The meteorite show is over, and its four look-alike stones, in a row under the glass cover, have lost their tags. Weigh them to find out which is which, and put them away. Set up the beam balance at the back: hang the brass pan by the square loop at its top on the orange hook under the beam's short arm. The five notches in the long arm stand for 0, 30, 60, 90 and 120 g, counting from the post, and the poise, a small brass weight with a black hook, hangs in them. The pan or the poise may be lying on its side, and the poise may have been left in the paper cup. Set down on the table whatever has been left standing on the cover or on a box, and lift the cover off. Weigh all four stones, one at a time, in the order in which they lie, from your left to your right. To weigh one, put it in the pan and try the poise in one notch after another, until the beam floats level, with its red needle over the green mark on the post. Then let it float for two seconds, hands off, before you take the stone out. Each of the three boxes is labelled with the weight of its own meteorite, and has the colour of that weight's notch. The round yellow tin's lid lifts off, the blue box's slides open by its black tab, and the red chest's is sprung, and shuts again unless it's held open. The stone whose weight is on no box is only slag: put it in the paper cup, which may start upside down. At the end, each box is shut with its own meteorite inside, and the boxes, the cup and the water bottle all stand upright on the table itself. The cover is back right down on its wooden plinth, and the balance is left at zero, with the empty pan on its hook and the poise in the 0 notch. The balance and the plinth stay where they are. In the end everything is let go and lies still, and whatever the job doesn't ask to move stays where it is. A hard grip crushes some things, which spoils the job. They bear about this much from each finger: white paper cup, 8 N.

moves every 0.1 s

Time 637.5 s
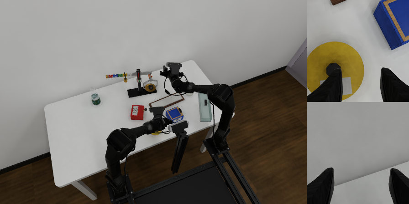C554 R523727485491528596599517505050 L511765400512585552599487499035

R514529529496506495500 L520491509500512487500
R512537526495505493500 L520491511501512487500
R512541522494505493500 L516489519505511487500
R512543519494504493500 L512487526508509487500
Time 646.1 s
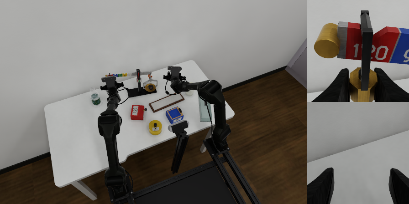C554 R532752496507540591600501492050 L432755475478530593597498524022

L503499499
L502501499
L502503500
L502506500
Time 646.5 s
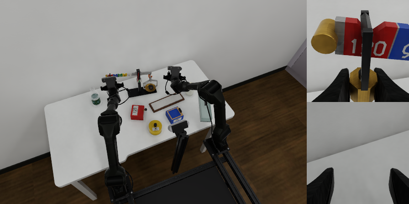C554 R532752496507540591600501492050 L432755475478529593597499523022

L502510500
L503514500
L503516500
L504516500
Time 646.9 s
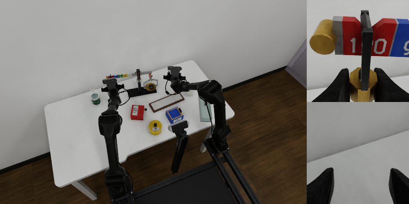C554 R532753496507540591600501492050 L432759475478529593597499523022

L503511499
L502506499
L502502499501500501519
L502501499501500501519
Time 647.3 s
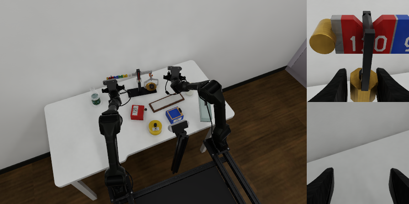C554 R532753496507540591600501492050 L433761475478529593597499523032

L502501499501500501513
L502501499
L502501499
L502501500
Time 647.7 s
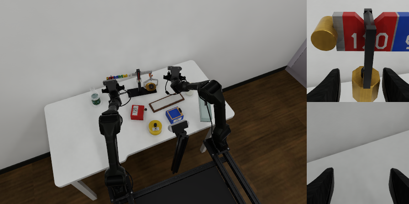C554 R532753496507540591600501492050 L433761475478528593597499524039

L502501500
L504499493
L505497486
L505494483
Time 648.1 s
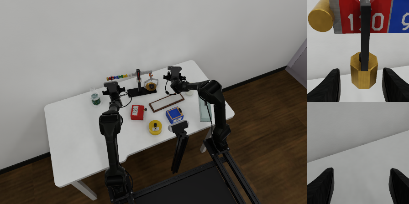C554 R532753496507540591600501492050 L434764472478530593597500523039

L503487487
L502484490
L502485492
L503487492
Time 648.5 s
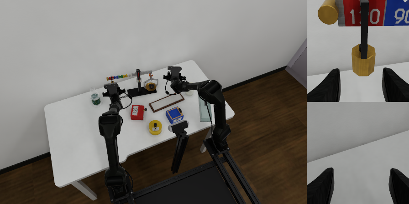C554 R532753496507540591600501492050 L434763468478530593597500523039

L503488492
L503488492
L502487492
L501488495
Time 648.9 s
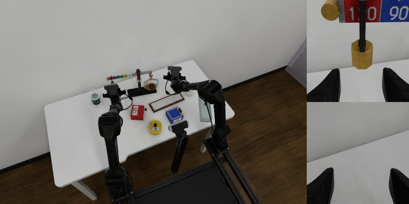C554 R532753496507540591600501492050 L435762466478530593597500523039

L501489498
L500489500
L500490500
L500490500
L500490500
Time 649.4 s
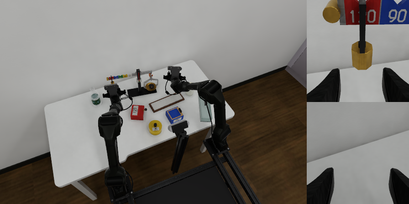C554 R532753496507540591600501492050 L435761465478529593597500523039

L500492500
L500495500
hold
hold
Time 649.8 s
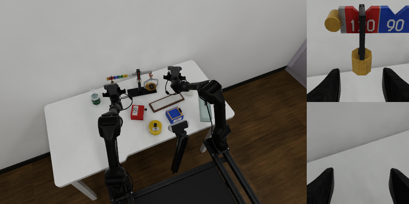C554 R532753496507540591600501492050 L435759465478528593597499523039

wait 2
R487506495499498500500 L508503487499504503500
R475512490499495499500 L516506475498509505500
R477511491499496499500 L515506478498508505500
R472512487499494499500 L519507480499510505500
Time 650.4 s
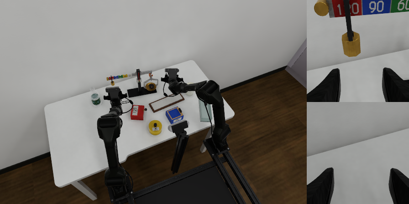C554 R527756494503542591600500496050 L439761459484529594599504516039

R469512485499494499500 L522508479500512505500
R466514482499493499500 L526510475500514505500
R463516480499492499500 L529512475500516505500
R464517480500493499500 L530512475500516503500
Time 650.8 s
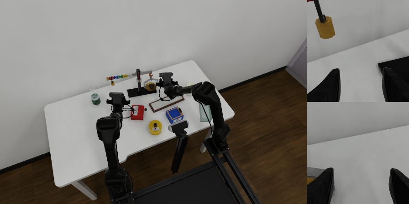C554 R516762489496544590600498505050 L447765450497530595600509500039

R465516480500493499500 L530512476500516502500
R465517481500493499500 L531512476500516501500
R465518482500493499500 L532512476499516500500
R466518483500494499500 L531511476499516499500
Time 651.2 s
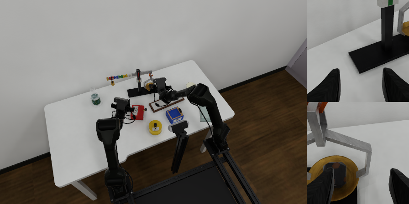C554 R504768483489545589599496514050 L456769441515531594598510481039

R473518489500496500500 L532511475498516498500
R479516495 L534511474498517497500
R484514500 L532511475498516497500
R490507501 L532511477498515497500
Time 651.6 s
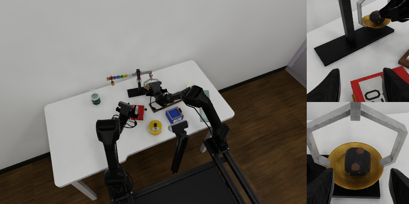C554 R498775481487546588598495518050 L466772432533532589593507463039

R494502500 L529510479498513496500
R498498500 L527509482497512497500
R499497500 L523509484497510497500
R499498500 L517509488497507498500
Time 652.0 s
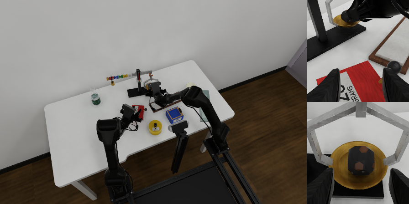C554 R497775481487546588598495518050 L474773427545532583587504452039

R499498500 L514509491498506498500
R499498500 L512508493498505498500
L511509494498504498500
L510510494497504499500
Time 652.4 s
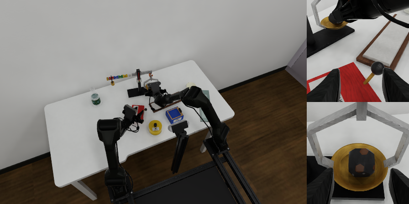C554 R497774481487545588598496517050 L477773425550531581585502447039

L509511494497504499500
L509511494497504499500
L509511494497503499500
L506510496498502499500
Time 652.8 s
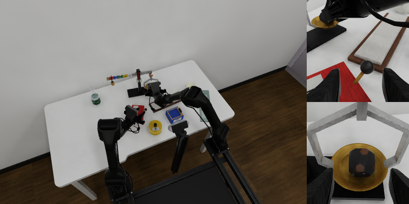C554 R497774481487545588598496517050 L480773424553532578583501444039

L503509497
L501509498
L501508498
L500509498
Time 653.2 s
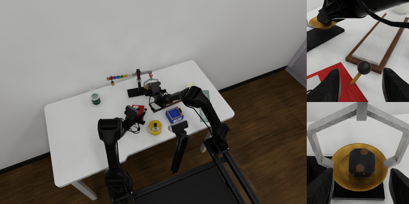C554 R497774481487545588598496517050 L480774423554531578582501443039

L500509498
L500507498
L500504499
hold
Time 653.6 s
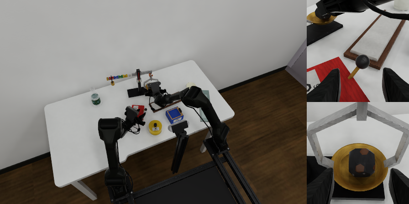C554 R497774481487545588598496517050 L481775423554533578582499443039

hold
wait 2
R498505508 L506503508
R496509517 L512506516
R496512523500499499500 L514506521
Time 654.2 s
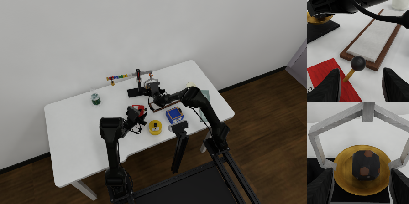C554 R495776483487544589599497516050 L483777424555532577581499442039

R497514524 L512505522
R498512521 L508505520
R497510517 L507505518
R496508514 L503503513
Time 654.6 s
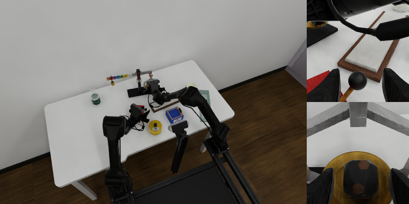C554 R495780490488545589599497515050 L487779430555532577581500442039

R496508513 L500501508
R497506509 L498500505
R499504505 L498500505
R500501502 L498500504
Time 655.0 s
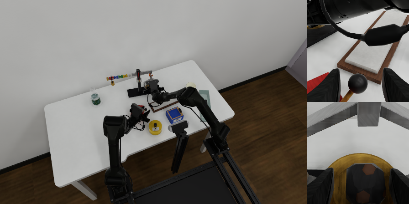C554 R494782492487545588599497516050 L488779430555532577581500442039

L498500504
R500500502500499499472 L498500503499499500473
R500500502500499499472 L499499502499499500473
R500500501500499499484 L499499501499499500484
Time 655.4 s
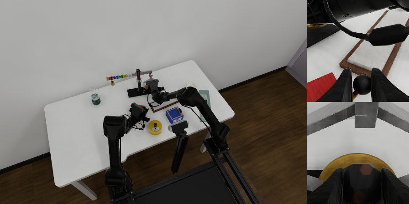C554 R494782492487545588598496517033 L487779431554533577582499443017

R500500501500499499491 L500499501500500500495
R500500500500499500490 L500499500500500500495
R500500500500500500490 L500499500500500500495
L500499500500500500505
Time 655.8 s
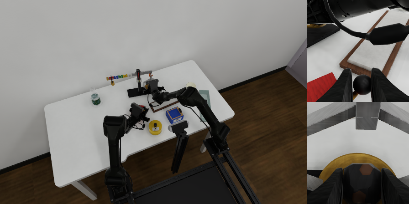C554 R493782492486545588598495518033 L487779431554533577582499443017

hold
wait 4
L496492500
L493484501
L488478501
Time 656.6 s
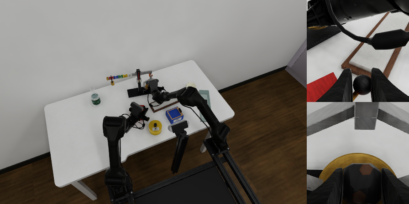C554 R494782492486545588598495518033 L486777431553534577583499444017

L485476500
L483476500
L482478500
L480480501
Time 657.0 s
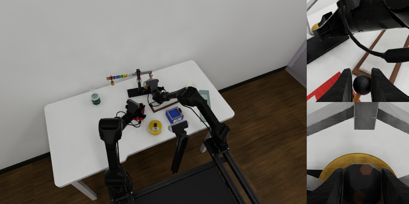C554 R494782492486545588598496517033 L481770432553534578583499444017

L479482501
L477484501
L476486501
L483490501
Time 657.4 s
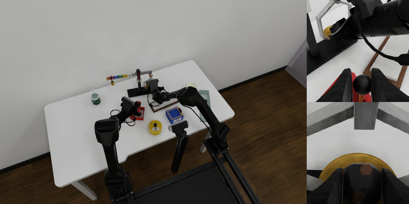C554 R494782492487545588598495517033 L474765432554533577582498443017

L483493501
L484494501
L483494501
L486495500
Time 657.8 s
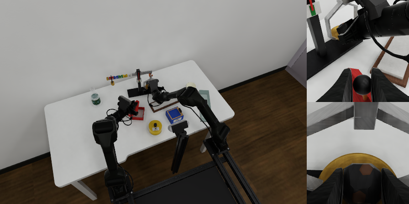C554 R494782492487545588598495517033 L470763433554534577582499443017

L488497500
L489498500
L489498500
L489498500
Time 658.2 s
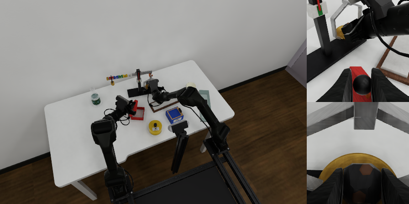C554 R494782492487545588598495517033 L467763433554534577582499443017

L489498500
L491499500
L494499500
L497499500
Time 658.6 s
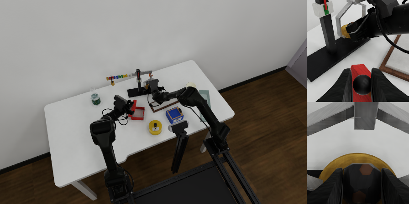C554 R494782492487545588598495517033 L464763433553534578583499444017

L499500500
hold
hold
R500493500
R501487499
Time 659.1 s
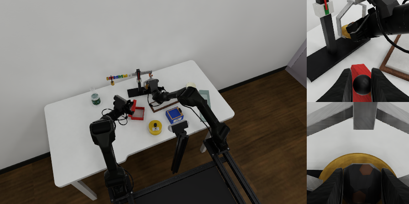C554 R494782492487545588598495517033 L464763433553533578583499444017

R501481499
R500477499
R500481499
R499488499
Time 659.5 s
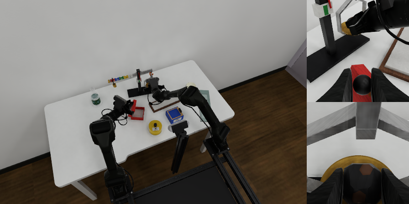C554 R495778493488545588599495516033 L464763433554533577582498443017

R502486485
R505480472
R503479476
R499475472502497502490
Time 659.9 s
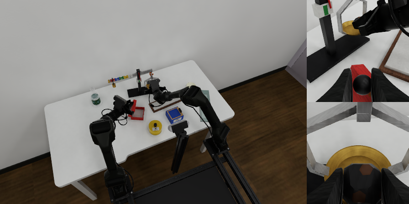C554 R496775486488547588598494517033 L464763433554533577582498443017

R499474468502496501490
R500475467502496501490
R493475463503491501490
R489476461504487501490
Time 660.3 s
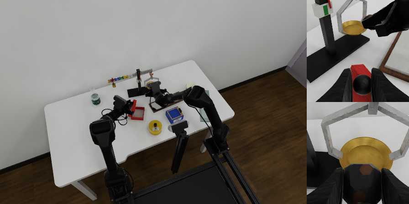C554 R496770475483547587597494523033 L464763433554533577582498443017

R488478461504484501490
R487481458504482501490
R487484456503480501490
R487487459502482501490
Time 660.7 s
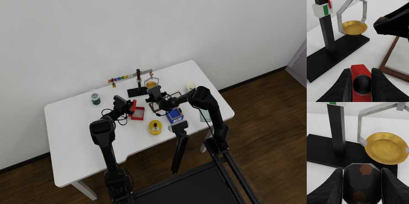C554 R493766463468544584592492539033 L464763433554533577582498443017

R487489458501481501490
R488491456501481501490
R490493460501483501490
R489497459500482500490
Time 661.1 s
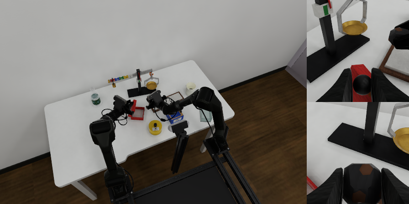C554 R490766450453545576583492556033 L464763433554533577582498443017

R488499457499481500490
R489499462499483500490
R484503466499483500490
R481505471498485500490
